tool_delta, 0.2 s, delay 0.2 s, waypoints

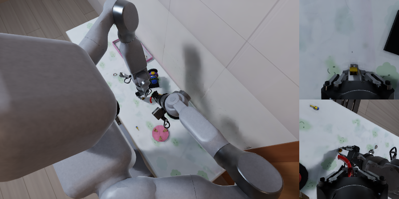R 16 870 373, -32 82 48, -67 -55 49, 9. L -48 1091 454, 1 100 -1, 87 0 49, 24. Camera 1105, 0 93 38, 100 0 0

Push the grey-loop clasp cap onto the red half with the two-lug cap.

R500500500500500500491 L500500492500500500476
